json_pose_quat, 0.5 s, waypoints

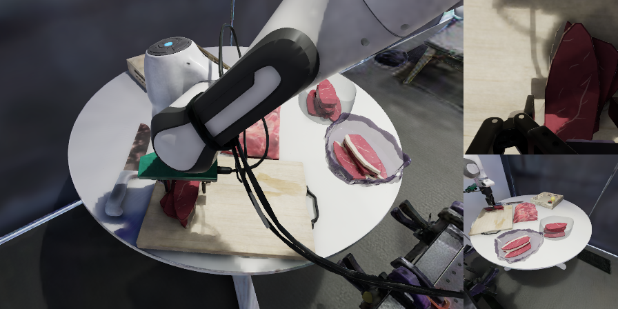R 616 301 56, 0 0 -100, 63 77 0, 79. Camera 227 501 606, 54 -46 -71, -62 -78 3
{"arm": {"position": [0.616, 0.301, 0.056], "rotation": [0.001, -0.336, -0.942, 0.000], "gripper": 0.079}}

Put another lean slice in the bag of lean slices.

{"arm": {"position": [0.614, 0.300, 0.057], "rotation": [0.002, -0.335, -0.942, 0.000], "gripper": 0.080}}
